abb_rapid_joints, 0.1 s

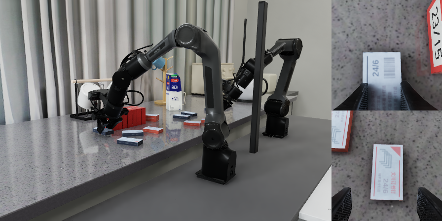R joints 73 74 -40 -37 44 75, 177 -74 57, 54 24 -81, 36 -93 -3, 59. L joints 14 101 -61 -21 28 34, 409 365 25, 55 -3 -84, -6 -100 -1, 32. Camera -344 999 261, 59 -79 -17, -80 -60 1
T_ROB_R: MoveAbsJ [73.4,74.2,-40.3,-36.8,44.2,74.7], vmax, fine, tool0;
T_ROB_R: g_MoveTo 59.0;
T_ROB_L: MoveAbsJ [14.3,101.0,-60.5,-20.8,27.6,33.8], vmax, fine, tool0;
T_ROB_L: g_MoveTo 31.7;

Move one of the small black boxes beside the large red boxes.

T_ROB_R: MoveAbsJ [75.1,75.1,-41.6,-38.5,48.0,77.6], vmax, fine, tool0;
T_ROB_R: g_MoveTo 59.8;
T_ROB_L: MoveAbsJ [14.4,102.0,-60.9,-20.9,28.2,33.1], vmax, fine, tool0;
T_ROB_L: g_MoveTo 51.8;
